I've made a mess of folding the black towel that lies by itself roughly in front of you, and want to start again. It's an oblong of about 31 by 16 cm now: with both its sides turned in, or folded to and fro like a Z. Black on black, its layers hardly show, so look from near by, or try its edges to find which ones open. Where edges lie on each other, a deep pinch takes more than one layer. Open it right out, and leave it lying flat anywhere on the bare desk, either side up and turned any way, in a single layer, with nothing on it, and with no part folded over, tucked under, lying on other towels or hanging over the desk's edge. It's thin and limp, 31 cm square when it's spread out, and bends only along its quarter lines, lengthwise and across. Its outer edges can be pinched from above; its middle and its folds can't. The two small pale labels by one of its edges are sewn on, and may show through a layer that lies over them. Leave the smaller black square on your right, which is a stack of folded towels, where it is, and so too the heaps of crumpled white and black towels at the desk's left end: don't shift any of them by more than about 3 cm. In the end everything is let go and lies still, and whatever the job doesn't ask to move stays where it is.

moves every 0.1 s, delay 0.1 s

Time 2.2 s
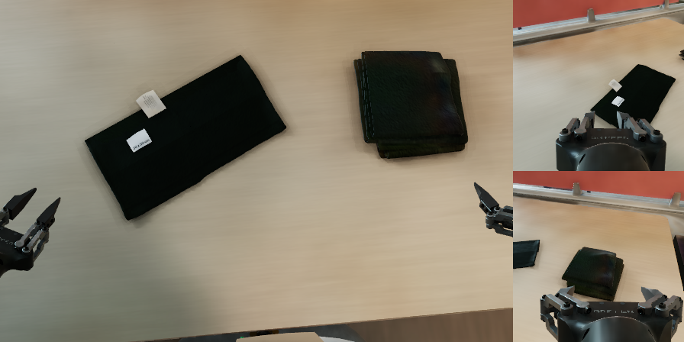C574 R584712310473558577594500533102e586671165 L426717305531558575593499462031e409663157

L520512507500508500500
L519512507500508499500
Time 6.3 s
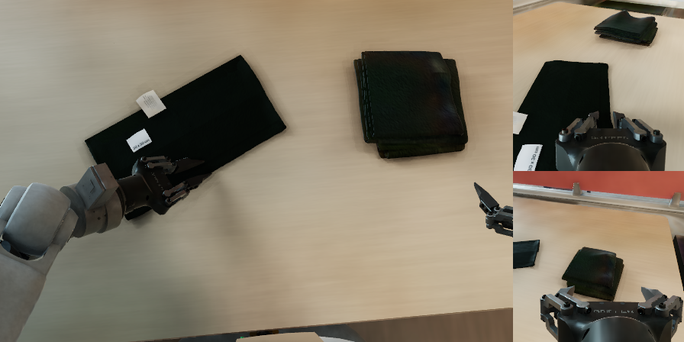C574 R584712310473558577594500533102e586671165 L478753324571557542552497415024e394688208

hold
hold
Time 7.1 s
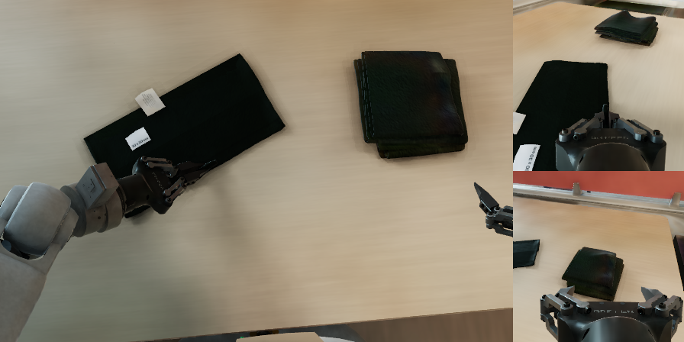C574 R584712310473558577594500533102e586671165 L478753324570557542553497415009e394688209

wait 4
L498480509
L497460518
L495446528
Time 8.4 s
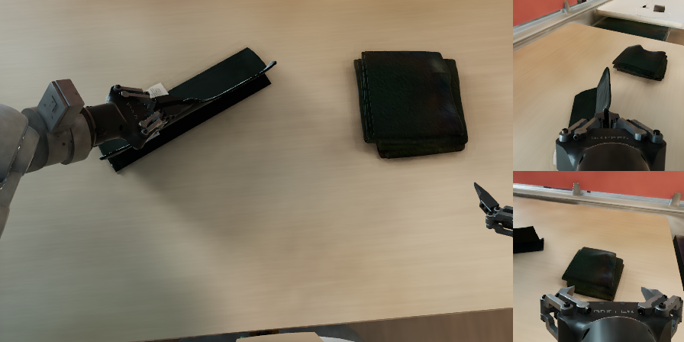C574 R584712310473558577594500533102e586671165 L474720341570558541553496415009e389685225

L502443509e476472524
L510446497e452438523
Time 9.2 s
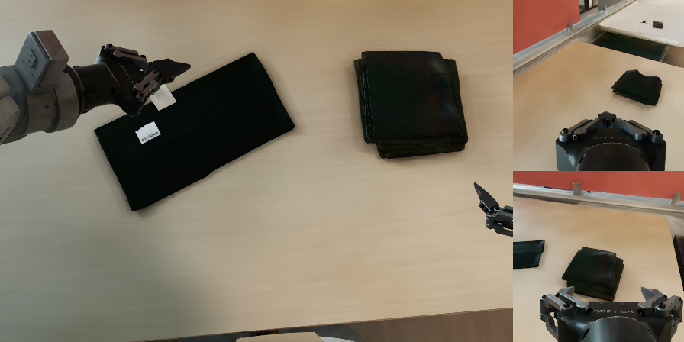C574 R584712310473558577594500533102e586671165 L478693342570557543554497416000e372662235

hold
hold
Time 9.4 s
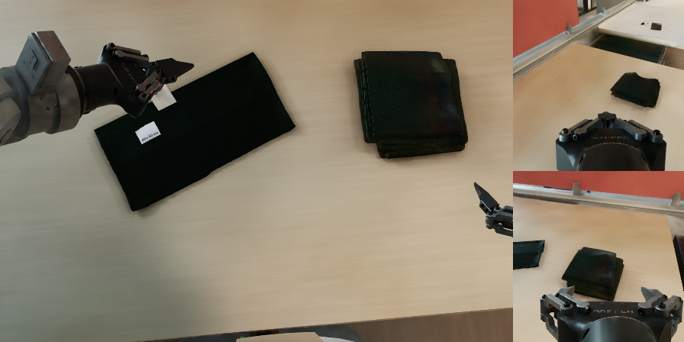C574 R584712310473558577594500533102e586671165 L478692341570557543554498416000e372662235

hold
L500514493500501500522
L501528488500501500522
L501537484499501501519
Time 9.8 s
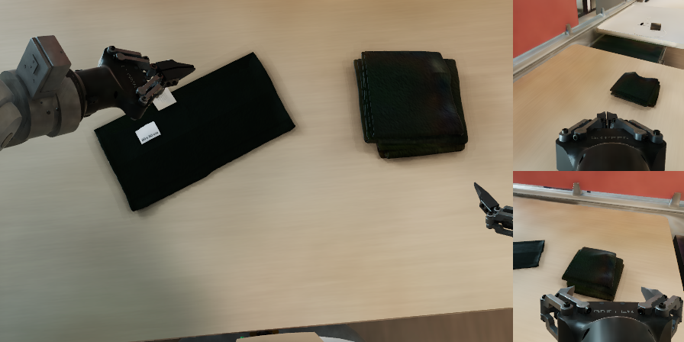C574 R584712310473558577594500533102e586671165 L479695340571556543553498415010e372662234

L501523489499501500506e493488496
L500523491e493487498
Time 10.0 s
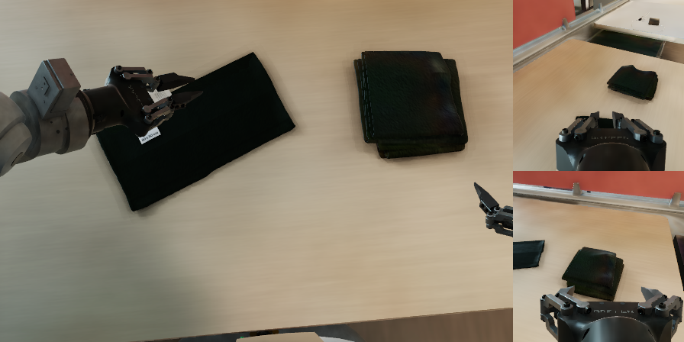C574 R584712310473558577594500533102e586671165 L479702337571557542552498415021e371661231

L499530492
L501538487499501501500
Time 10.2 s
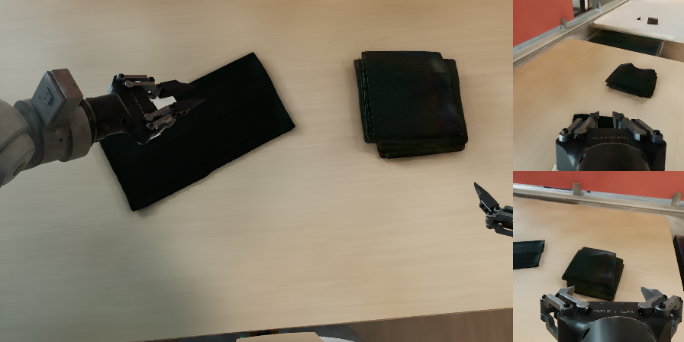C574 R584712310473558577594500533102e586671165 L479706336571556542552498415022e370659231

L501525491
L501523494
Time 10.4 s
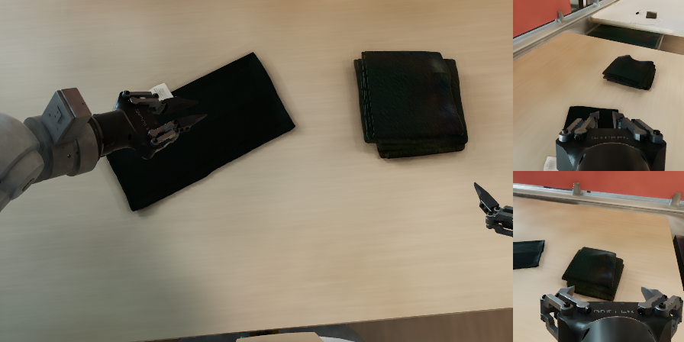C574 R584712310473558577594500533102e586671165 L480713333571557541551498414022e370659229

L501530493500501500500
L502540488
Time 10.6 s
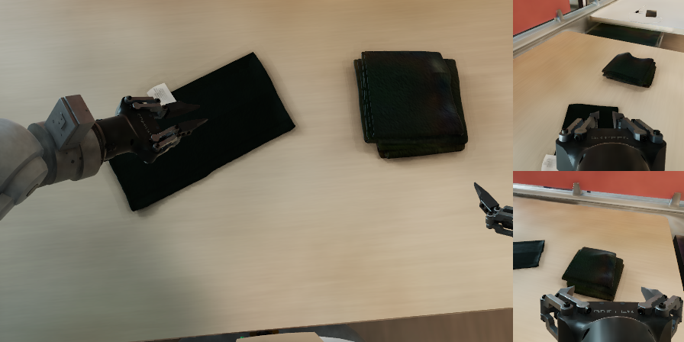C574 R584712310473558577594500533102e586671165 L480717333571557542551499414022e370660229

L500525493
L500524495
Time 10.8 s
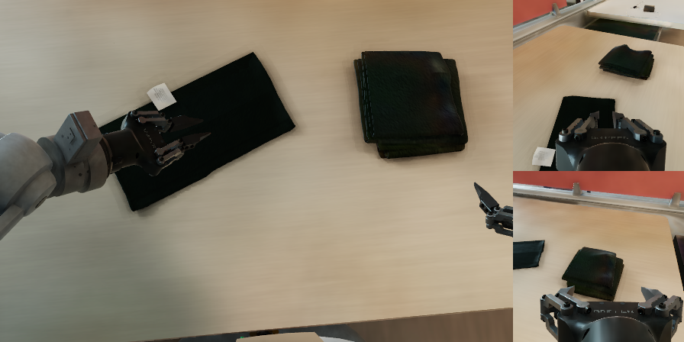C574 R584712310473558577594500533102e586671165 L480724330571557540550498414022e371662228

L501530496500501500500
L502540491
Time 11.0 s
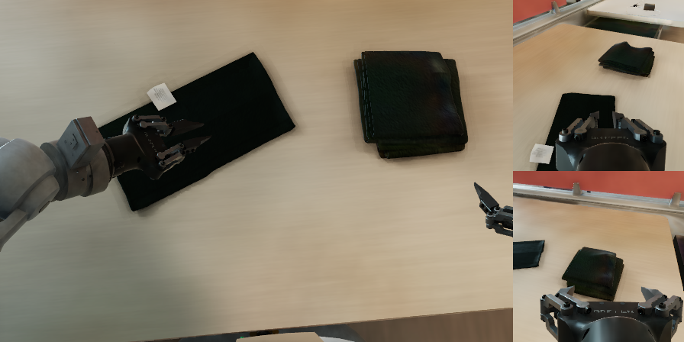C574 R584712310473558577594500533102e586671165 L480728330572557541550499414022e372664228

L500526494
L500524496499501500500
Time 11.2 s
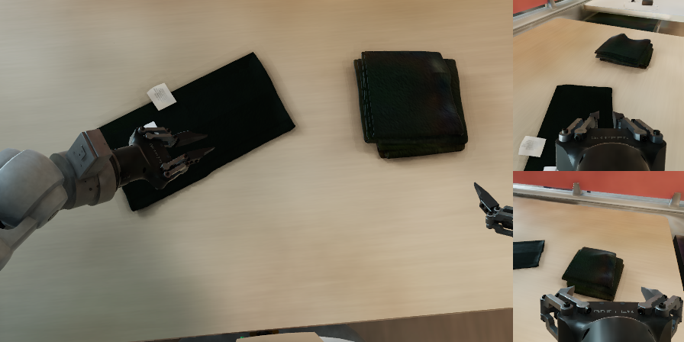C574 R584712310473558577594500533102e586671165 L481735328572557539549498413022e373666227

L501525497
L500528495
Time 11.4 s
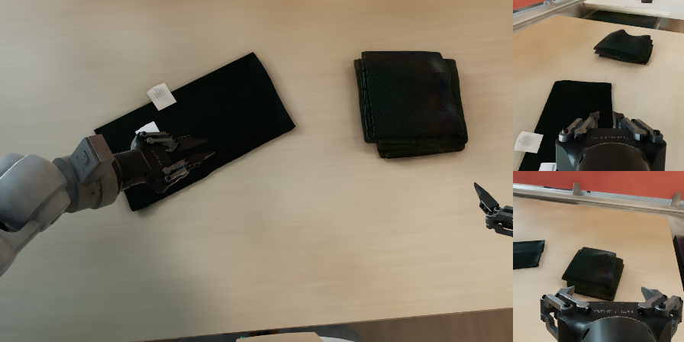C574 R584712310473558577594500533102e586671165 L481739328572557539549498413022e374667227

L500522497
L500518498
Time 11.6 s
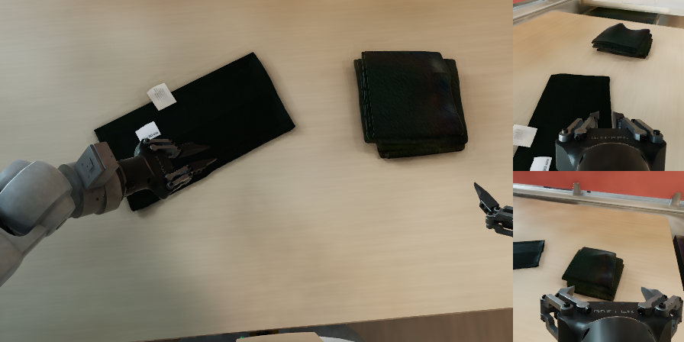C574 R584712310473558577594500533102e586671165 L481744327572557539549498413022e375669227

L500511498
L500509498
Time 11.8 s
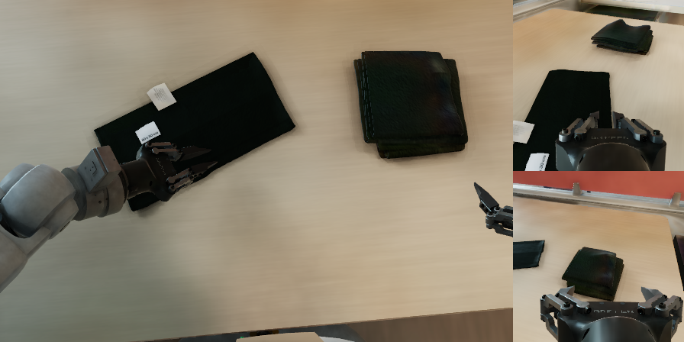C574 R584712310473558577594500533102e586671165 L481747327572557539549498413022e376670227

L500509499
L501509499
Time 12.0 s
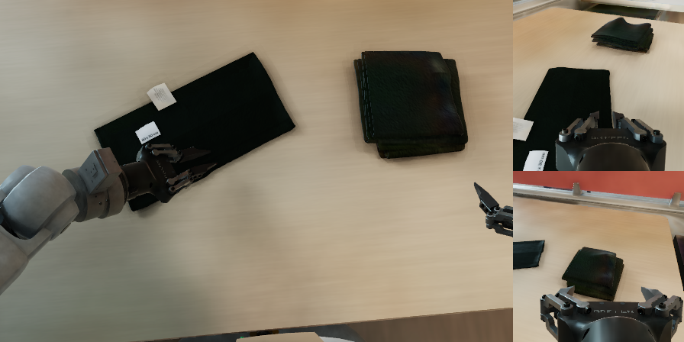C574 R584712310473558577594500533102e586671165 L481748327572557539549498413022e377671227

L500509499
L501508499
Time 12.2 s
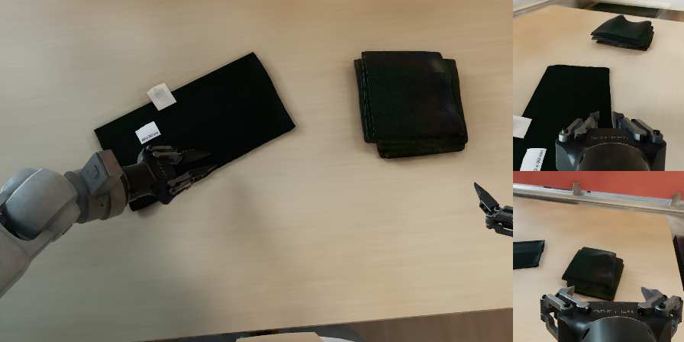C574 R584712310473558577594500533102e586671165 L481750326572557539549498413022e377672227

L500508499
L501508498
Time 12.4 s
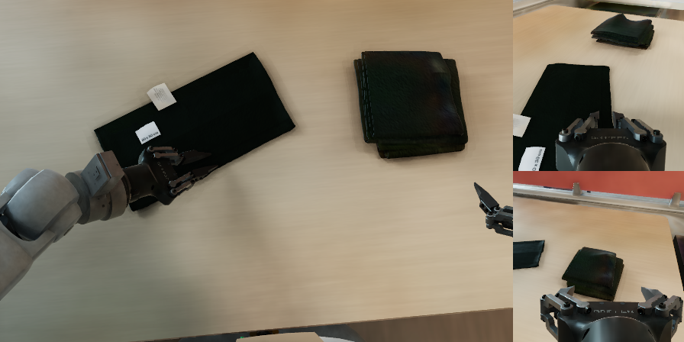C574 R584712310473558577594500533102e586671165 L481751326572557539549498413022e377672227

L500505499
L501503499
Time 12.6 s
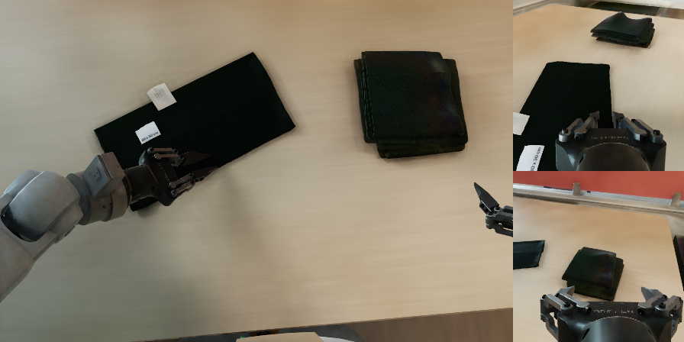C574 R584712310473558577594500533102e586671165 L481752326572557539549498413022e378673227

hold
hold
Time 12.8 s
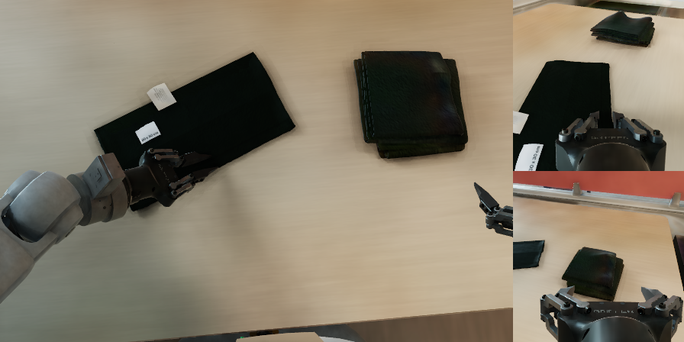C574 R584712310473558577594500533102e586671165 L481753326572557539549498413022e378673227

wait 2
L500500499500501500479
L500500499500501500479
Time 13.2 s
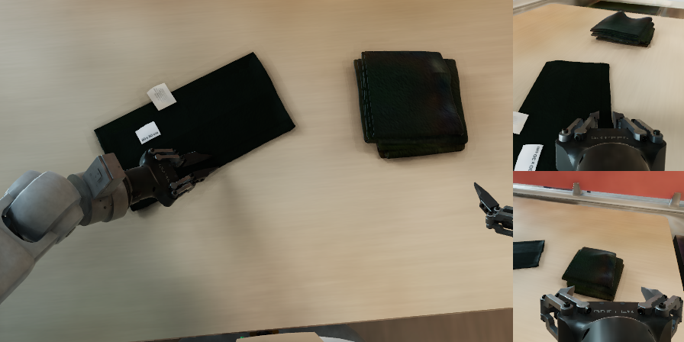C574 R584712310473558577594500533102e586671165 L481753326572557539549498413018e378673227

L500500500500500500487
L500500501500500500493
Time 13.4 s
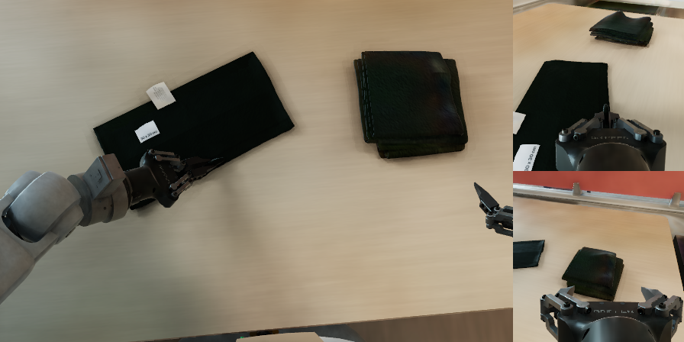C574 R584712310473558577594500533102e586671165 L481753326572557538548497412009e378673227

L500500501500500500493
L500500501500500500493
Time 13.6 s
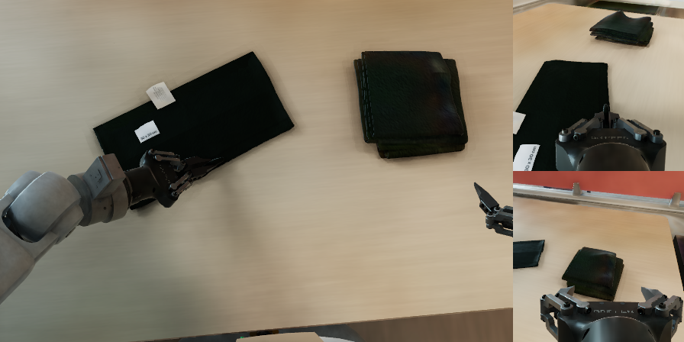C574 R584712310473558577594500533102e586671165 L481753326572557538548498413009e378673227

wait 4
L497482506
L494465512
L492453519
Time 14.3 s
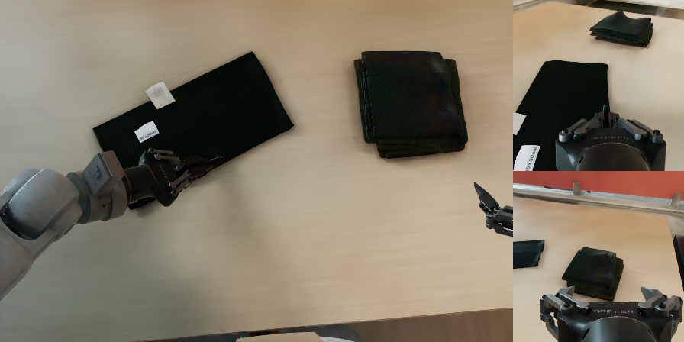C574 R584712310473558577594500533102e586671165 L481750327572558538548496413009e377672228

L493453519
L493456519
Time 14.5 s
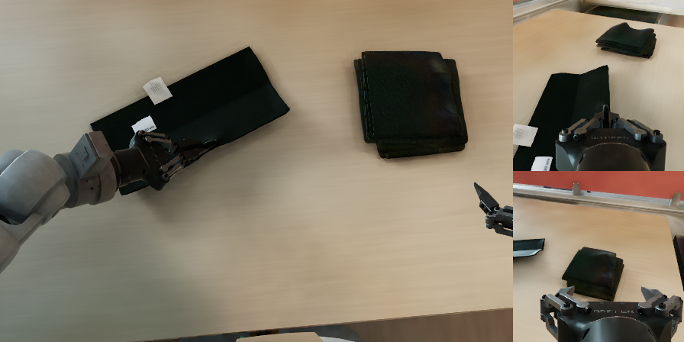C574 R584712310473558577594500533102e586671165 L479741331572558538549497413009e375669229

L491457522e497494507
L491457521e498494507
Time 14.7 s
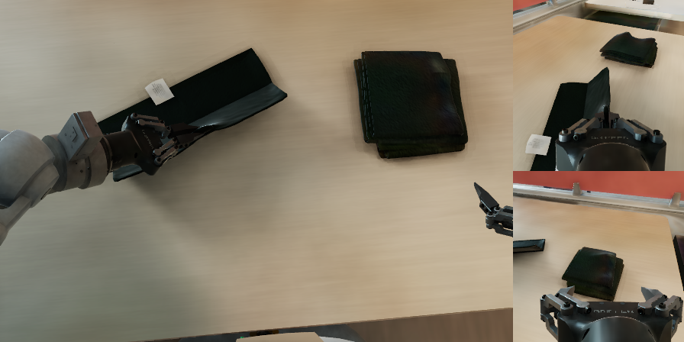C574 R584712310473558577594500533102e586671165 L477733335572558538548497412009e374667231

L492456519
L495453513
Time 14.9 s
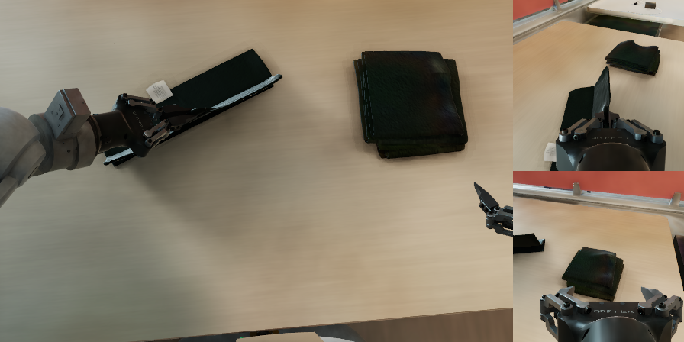C574 R584712310473558577594500533102e586671165 L475724339572558538548497413009e374665232

L496452510
L500452504
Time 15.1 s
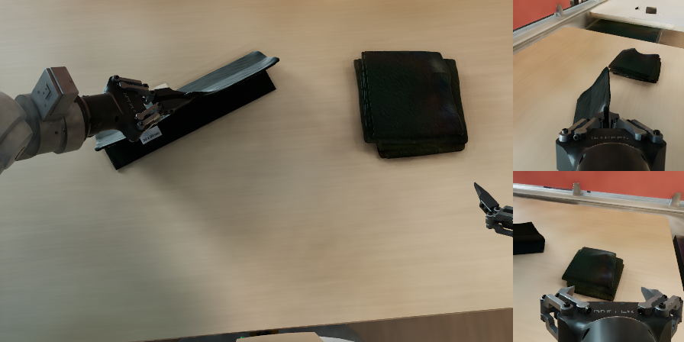C574 R584712310473558577594500533102e586671165 L474715341572558538549497413009e372663234

L502452500
L508457488
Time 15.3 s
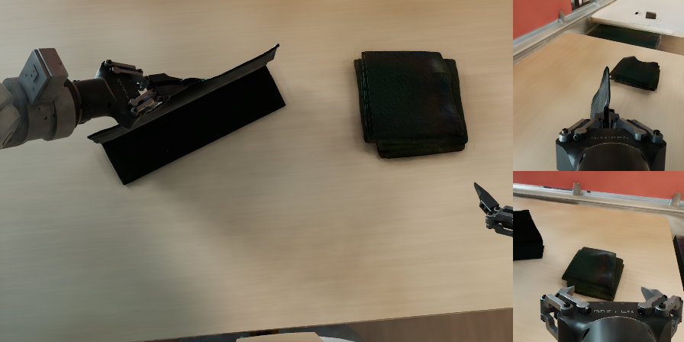C574 R584712310473558577594500533102e586671165 L474706342572558538549497413009e371661235

L513462479
L517479469e489477490
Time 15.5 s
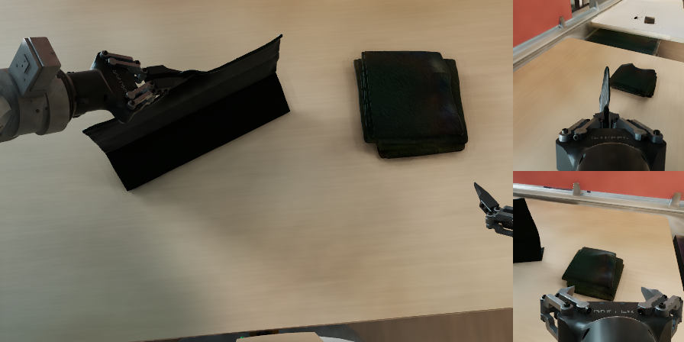C574 R584712310473558577594500533102e586671165 L476698340572558539549497413009e370658234

L519493465e488476488
L515501469
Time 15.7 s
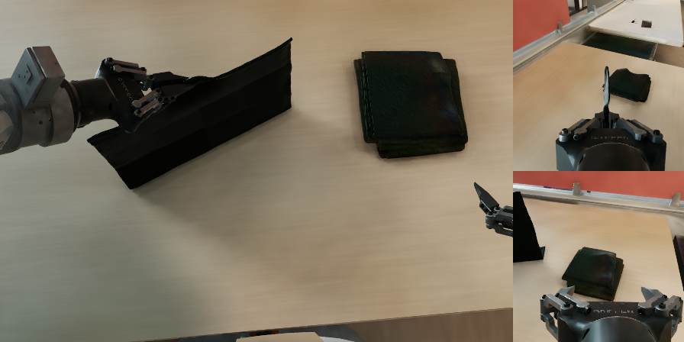C574 R584712310473558577594500533102e586671165 L479694334572557539549498413009e368654232

L516506471
L515513471
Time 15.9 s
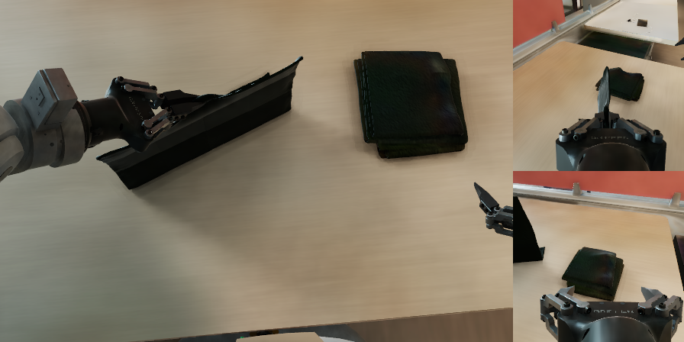C574 R584712310473558577594500533102e586671165 L482695329572557539549498413009e367651230

L514513473e495488493
L513516473e496489494
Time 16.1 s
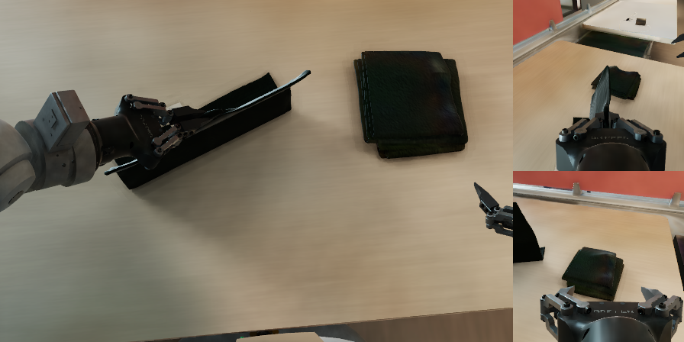C574 R584712310473558577594500533102e586671165 L485697324572557539549498413009e366650228

L512519474
L512519475
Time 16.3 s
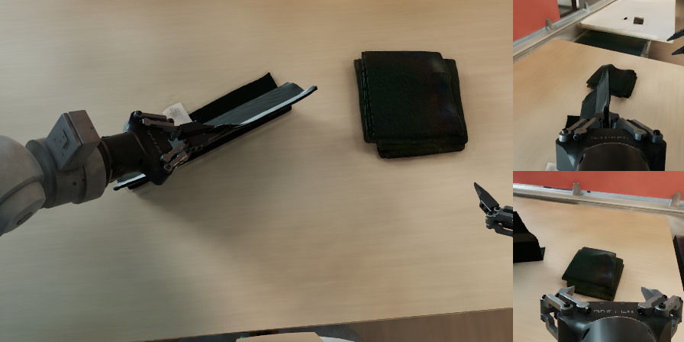C574 R584712310473558577594500533102e586671165 L487700320572557539549498413009e365648227

L511521476
L511524477
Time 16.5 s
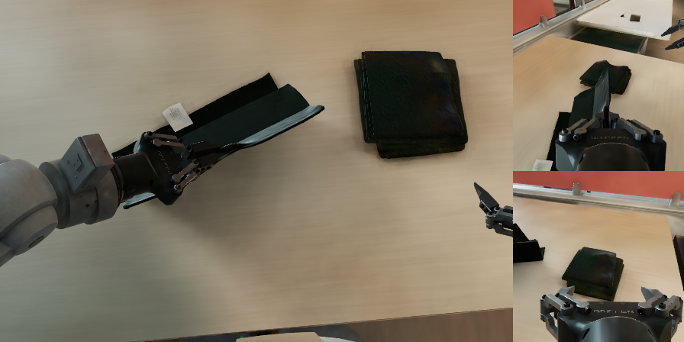C574 R584712310473558577594500533102e586671165 L489704315572557539549498413009e365649226

L511522477
L512521478
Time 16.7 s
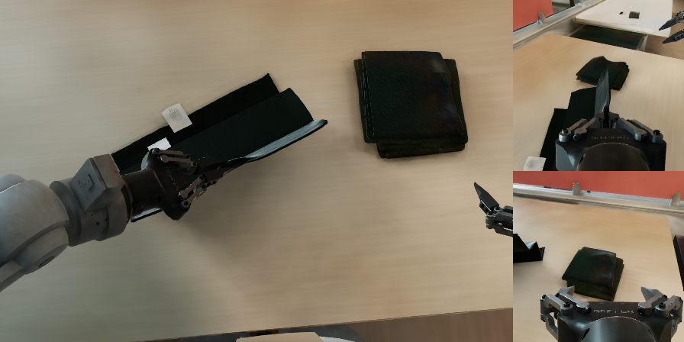C574 R584712310473558577594500533102e586671165 L491709311572558539549498413009e366650225

L512524478
L512522478
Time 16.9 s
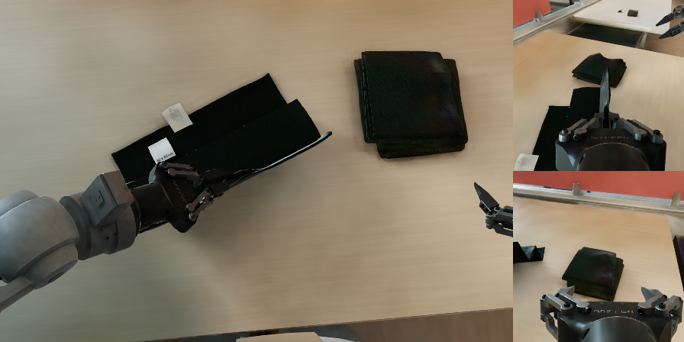C574 R584712310473558577594500533102e586671165 L493714307572557539549499413009e366651224

L511521480
L511524479
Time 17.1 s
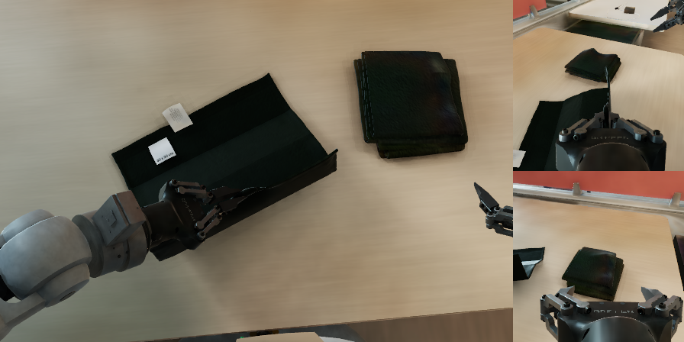C574 R584712310473558577594500533102e586671165 L496718303572557539548498412008e367653223

L510524479
L508525481
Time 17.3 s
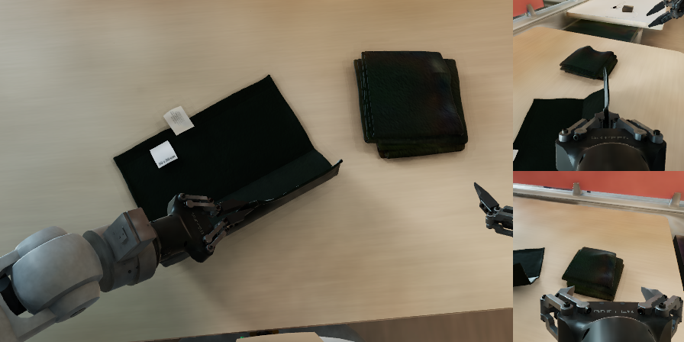C574 R584712310473558577594500533102e586671165 L498723299572557538548498412008e368656222

L508527482
L508526482
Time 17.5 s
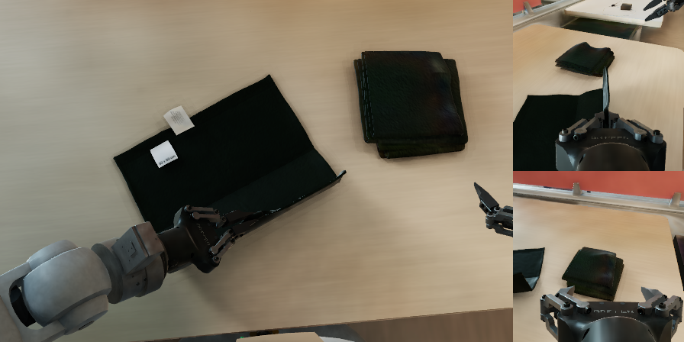C574 R584712310473558577594500533102e586671165 L500727296572557539548498412008e369658220

L507527484
L506527486
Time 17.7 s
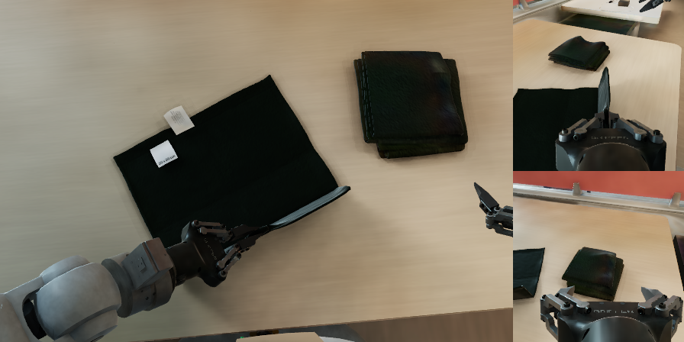C574 R584712310473558577594500533102e586671165 L501732293573557538548498412008e370661219

L505528485
L502516492
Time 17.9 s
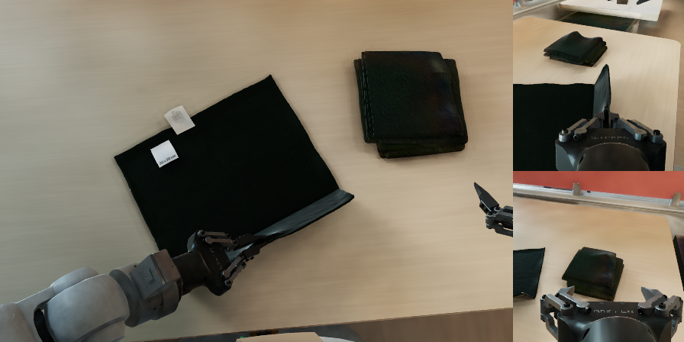C574 R584712310473558577594500533102e586671165 L503736291573557538548498412008e372663218

L501514494
L502514495
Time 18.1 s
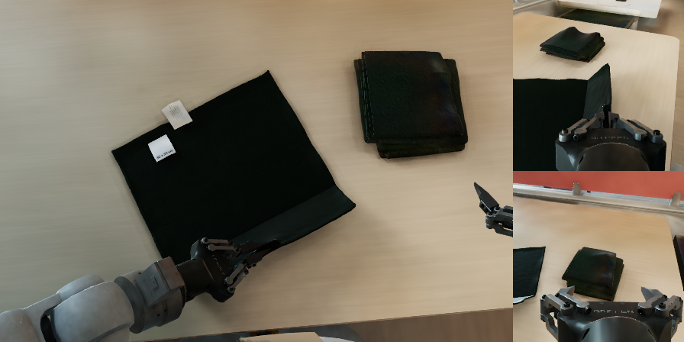C574 R584712310473558577594500533102e586671165 L503740289573557538548498412008e373665218

L502515493
L501512495
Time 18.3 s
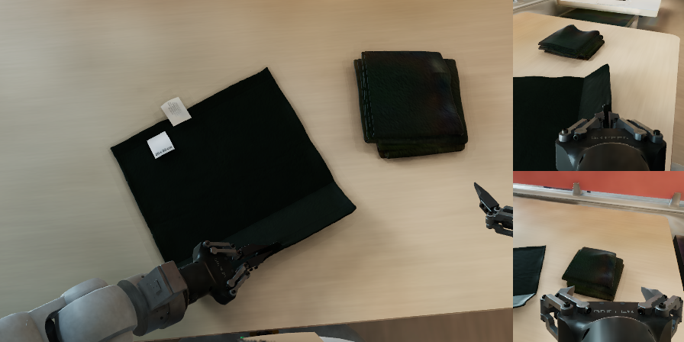C574 R584712310473558577594500533102e586671165 L504743288573557538548498412008e373666217

L501510496
L501509496
